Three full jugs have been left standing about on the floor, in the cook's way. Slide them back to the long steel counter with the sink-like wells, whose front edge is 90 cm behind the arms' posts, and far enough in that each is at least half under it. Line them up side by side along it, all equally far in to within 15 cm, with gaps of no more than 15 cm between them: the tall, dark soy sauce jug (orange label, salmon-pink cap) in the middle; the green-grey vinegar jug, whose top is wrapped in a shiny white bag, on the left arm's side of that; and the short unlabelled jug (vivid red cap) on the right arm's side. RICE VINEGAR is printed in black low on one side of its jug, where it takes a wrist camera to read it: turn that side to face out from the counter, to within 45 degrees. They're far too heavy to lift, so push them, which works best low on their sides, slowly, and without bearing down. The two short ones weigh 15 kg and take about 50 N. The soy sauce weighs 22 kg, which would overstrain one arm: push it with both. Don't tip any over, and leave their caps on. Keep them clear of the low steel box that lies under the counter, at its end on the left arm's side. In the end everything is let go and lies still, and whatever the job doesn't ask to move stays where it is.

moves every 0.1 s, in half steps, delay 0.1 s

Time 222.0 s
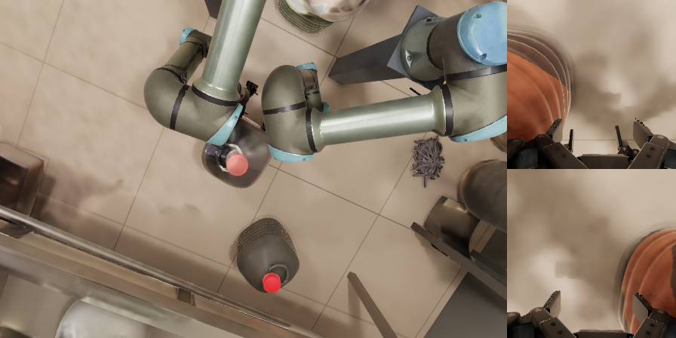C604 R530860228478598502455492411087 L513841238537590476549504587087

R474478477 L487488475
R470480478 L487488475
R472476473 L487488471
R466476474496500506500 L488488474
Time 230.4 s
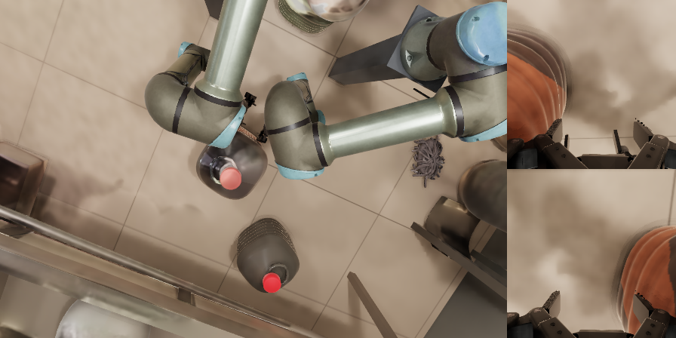C604 R526857216477597501451489413087 L511842228536590474552504585087

R510528507 L511522506499506503500
R508528503 L511524504
R505532502 L508524503
R505536502 L508528503
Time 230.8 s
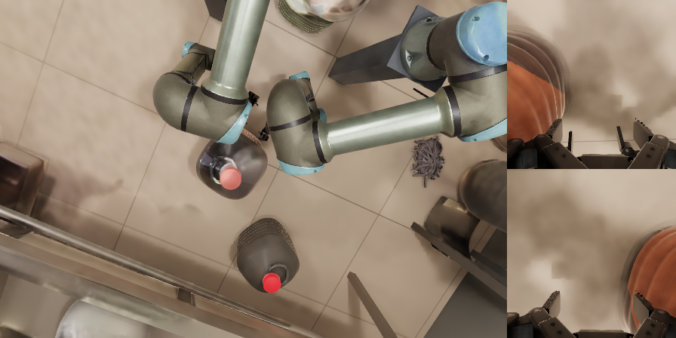C604 R528863217476597500450488414087 L514846228534590472555506584087

R501522493 L500518496
R493508485 L495510489
R488494483 L489498485
R481488487 L489492481
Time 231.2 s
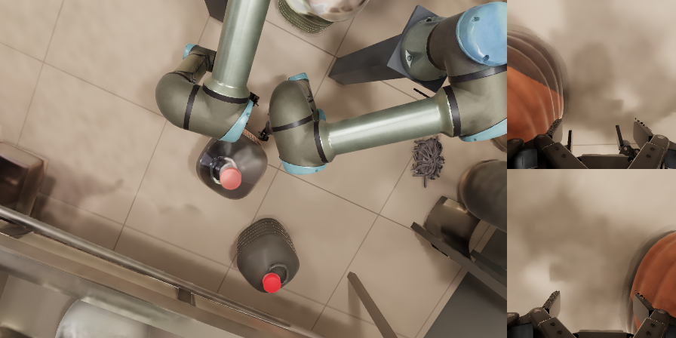C604 R528866216477597500450488414087 L514849227534590472555505584087

R483486488 L491490484
R489488490 L492492488
R491490491 L493494490
R491490491 L492494488
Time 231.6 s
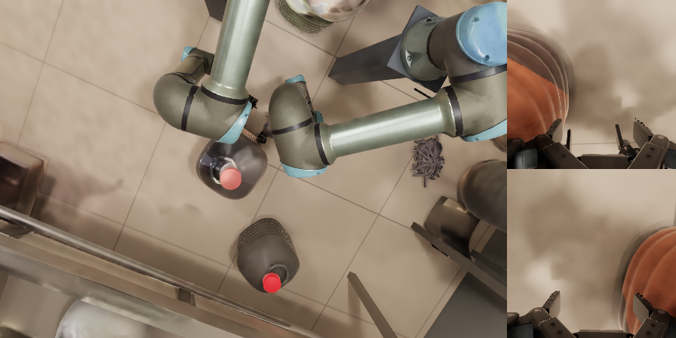C604 R526864214477597500450488414087 L512847225534590473555505584087

R490488487499500503500 L491492484
R486486484 L489490481
R483484481 L487488477
R481482482 L486486473
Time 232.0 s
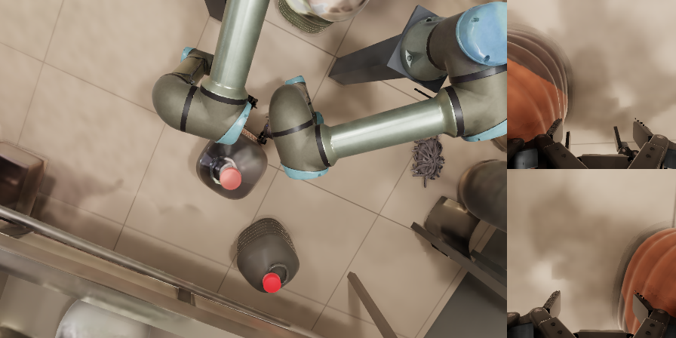C604 R526863213477597501449489414087 L512847224534590474554504584086

R479480483 L486486473
R476480480 L484484470
R476476476 L482484469
R474480477495500504500 L482482471
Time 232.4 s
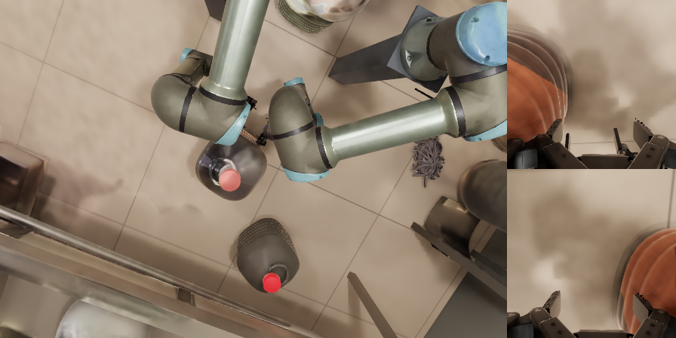C604 R526862212477597501449489415088 L511846224534590474555504584087

R472474471 L482482471
R471478476495500504500 L482478471
R472472467 L483480472
R471478474 L484480474
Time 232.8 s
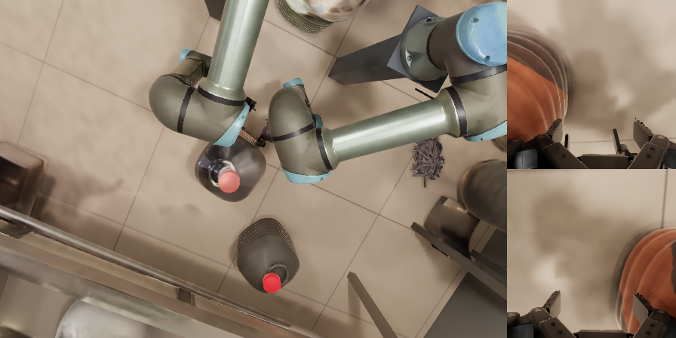C604 R525861211477597500449488415087 L511845223534590474554504584087

R468472464 L485480476
R500500500500500500500 L500500500500500500500
R500500500 L500500500
R504506514 L509512511
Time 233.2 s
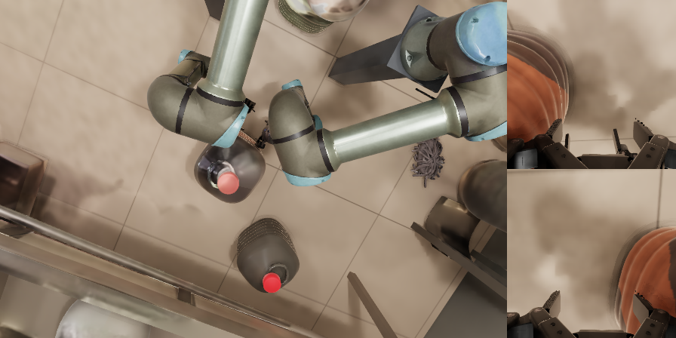C604 R524859210477597501449489415088 L510844222534590473555504584087

R503506507 L507510506
L505506506
L499502503
L500502504
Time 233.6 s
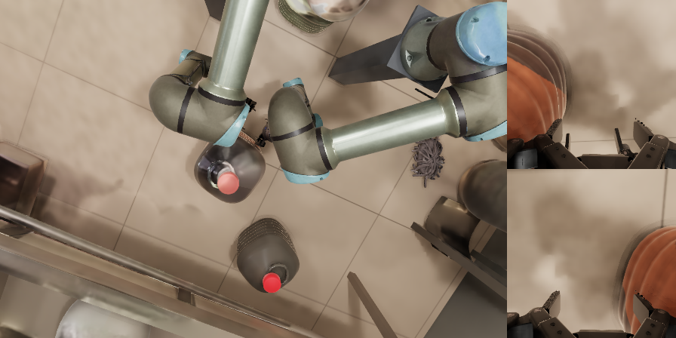C604 R525860211477597500449488415088 L511845222534590474554504584087

hold
hold
R496492495499500503500 L498496495498502501500
R489486490497500503500 L493490485
R488484488 L493490484
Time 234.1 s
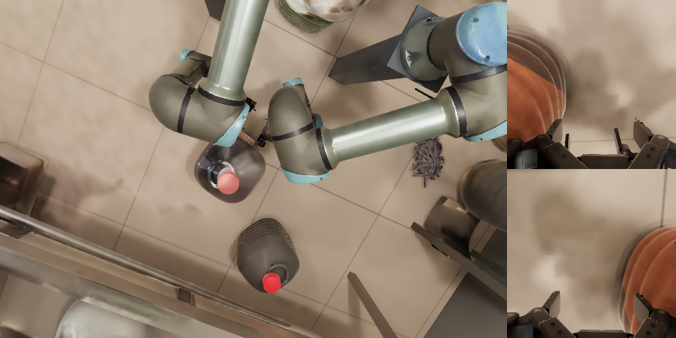C604 R525859210477597500449488415088 L510844222534590473555504584087

R488486488 L493492485
R493490490 L493494490
R494492492 L493492490498502501500
R491490491 L492490488
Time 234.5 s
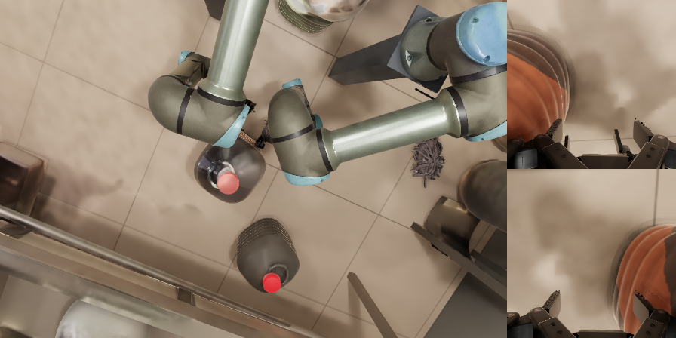C604 R524858209476597500449487415087 L510843221534590473555504583087

R491488489 L493490484
R487486486 L492490482
R484486485 L491490480
R482486484 L488488479
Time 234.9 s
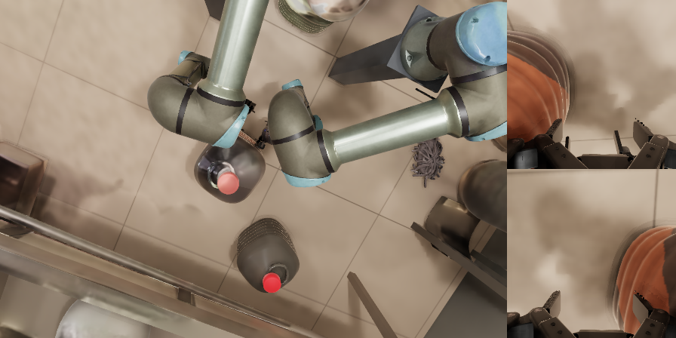C604 R524857208477597500449488415087 L510843221534590473556503583087

R481484482 L487486477
R481482482495500504500 L487486475
R479482483 L487486475
R479482483 L487488475
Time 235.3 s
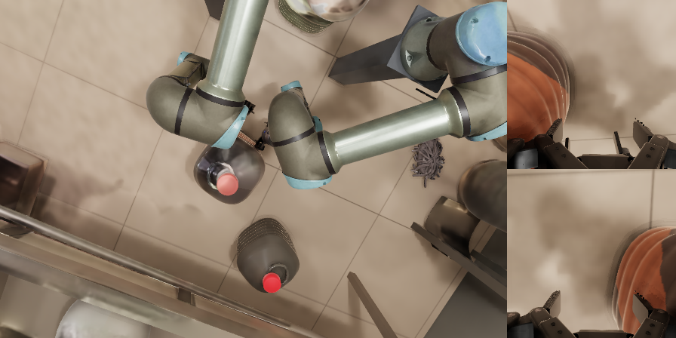C604 R524856207477597499449487415087 L509842220534590474556503583086

R477482482 L486486473
R475480478 L485484472
R472478477 L487484471
R472476473 L484480464495500502500
